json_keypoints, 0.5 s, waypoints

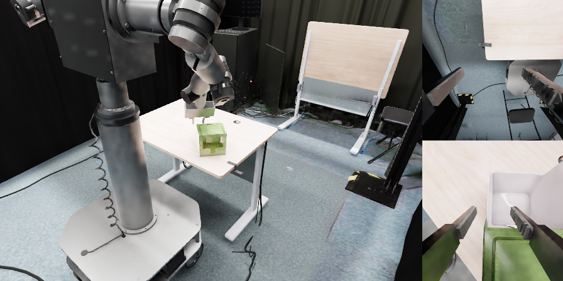R 443 -23 132, 35 39 -85, 74 -67 0, 48. L 350 455 310, -3 1 -100, -2 -100 -1, 78. Camera -523 -865 774, 68 53 -51, 62 -79 1
{"right": {"points": [401.0, -69.8, 234.1, 417.8, -0.5, 131.9, 468.1, -45.7, 131.8]}, "left": {"points": [352.6, 453.9, 429.7, 348.7, 406.7, 309.1, 350.4, 504.2, 310.4]}}

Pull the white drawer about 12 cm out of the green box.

{"right": {"points": [390.4, -74.2, 216.0, 430.6, -11.7, 121.3, 445.7, -24.9, 121.1]}, "left": {"points": [352.6, 453.8, 429.9, 348.7, 406.6, 309.3, 350.5, 504.1, 310.5]}}
